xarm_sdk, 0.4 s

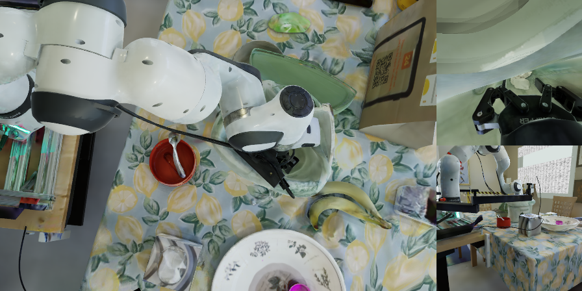R 612 -67 50, -4 -20 -98, -78 62 -9, 79. Camera 499 -223 1265, -1 14 -99, 100 10 0
arm.set_servo_cartesian([611.5, -66.9, 50.2, -174.5, -10.5, -129.8])
arm.set_gripper_position(759)

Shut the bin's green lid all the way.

arm.set_servo_cartesian([613.1, -66.4, 51.0, -173.9, -10.5, -131.3])
arm.set_gripper_position(753)
